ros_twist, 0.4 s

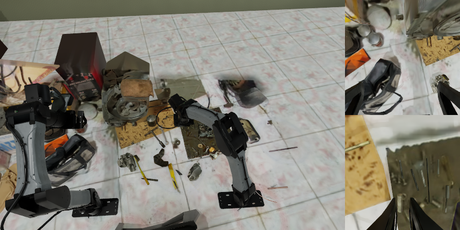R 402 -96 37, 29 0 -96, 2 -100 0, 19. L 275 369 299, 46 -1 -89, -3 -100 0, 98. Camera -151 -30 929, 57 -1 -82, -5 -100 -2

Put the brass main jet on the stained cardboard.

right_twist: {linear: {x: 0.002, y: 0.002, z: -0.025}, angular: {x: 0.00, y: 0.00, z: 0.00}}
right_gripper: {position: 0.019}
left_twist: {linear: {x: 0.000, y: 0.000, z: 0.000}, angular: {x: 0.00, y: 0.00, z: 0.00}}
left_gripper: {position: 0.098}
